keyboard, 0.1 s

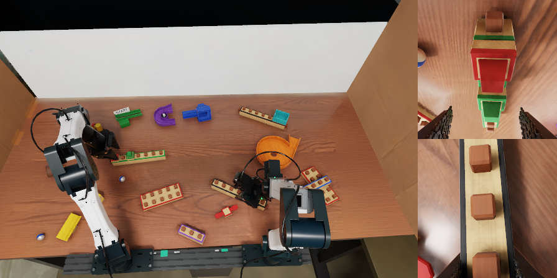R 122 945 379, -59 78 23, 42 5 91, 32. L -375 877 531, 40 91 3, -13 2 99, 54. Camera 964, 0 83 56, 100 0 0

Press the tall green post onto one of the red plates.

R> x32 L> d15 w3 j2
